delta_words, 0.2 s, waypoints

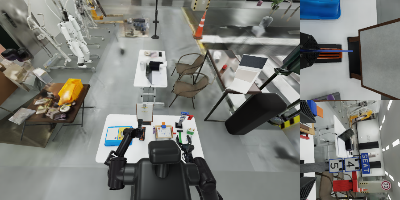R 352 1186 485, -8 10 99, 99 10 7, 99. L -81 1284 566, 3 89 46, 100 1 -8, 4. Camera 1420, 1 79 62, 100 -2 0

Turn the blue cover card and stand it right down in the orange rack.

R left 15 near 11 ccw 4 tipleft 4 close 43 L up 30 away 3 tipaway 1 tipright 1 close 4
